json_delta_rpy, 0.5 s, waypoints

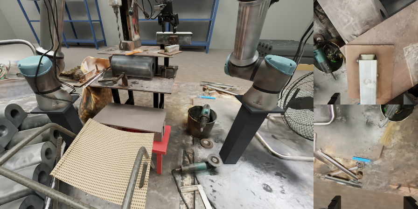R 379 -607 416, 48 0 -88, 0 100 0, 88. L 403 -83 300, 19 -19 -97, 70 72 0, 87. Camera -560 -1 379, 82 0 -57, 0 -100 0

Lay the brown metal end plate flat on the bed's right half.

{"left": {"position": {"x": 18.6, "y": -23.6, "z": -108.1}, "rotation": {"roll": 0.3, "pitch": -0.4, "yaw": 0.5}, "grip": 0.99}}
